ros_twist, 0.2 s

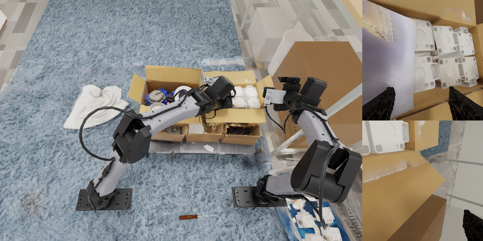R 408 -413 177, 84 3 -54, 54 0 84, 93. L 373 -176 142, 51 -48 -72, -12 -86 49, 61. Camera -93 24 845, 47 -3 -88, -2 -100 2

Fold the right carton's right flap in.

right_twist: {linear: {x: -0.003, y: 0.111, z: 0.058}, angular: {x: 0.15, y: 0.15, z: 0.05}}
right_gripper: {position: 0.094}
left_twist: {linear: {x: 0.000, y: 0.000, z: 0.000}, angular: {x: 0.00, y: 0.00, z: 0.00}}
left_gripper: {position: 0.061}
